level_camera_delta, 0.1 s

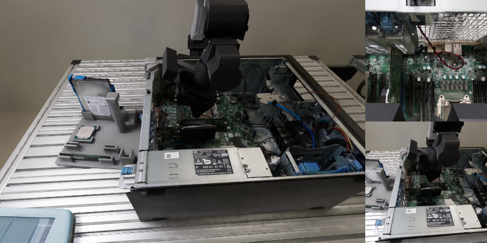R 48 360 378, -42 91 -1, -7 -2 100, 18. Camera 451, 1 73 69, 100 -2 0

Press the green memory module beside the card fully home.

R479500504500499505499
